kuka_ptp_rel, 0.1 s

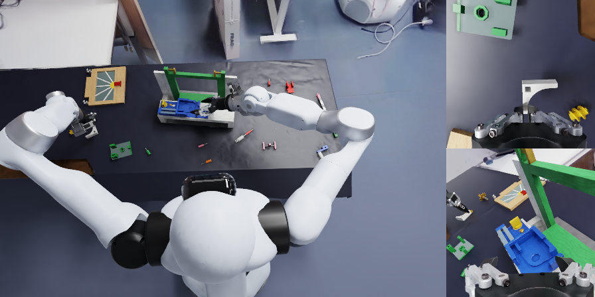R joints 21 48 -74 93 102 -20 -13, 542 54 144, 28 79 -54, 75 -54 -39, 89. L joints 115 51 -23 -75 21 -29 0, 534 539 70, 24 11 -97, -37 93 1, 7. Camera -28 -21 1167, 34 -2 -94, -9 -100 -1

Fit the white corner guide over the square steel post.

R: PTP_REL {A1 -0.22, A2 -0.27, A3 0.14, A4 0.01, A5 0.65, A6 -0.25, A7 -0.25}
R: GRIP(89.8)
L: PTP_REL {A1 -0.69, A2 0.54, A3 -0.07, A4 -0.71, A5 -0.23, A6 -0.09, A7 0.61}
L: GRIP(0.0)
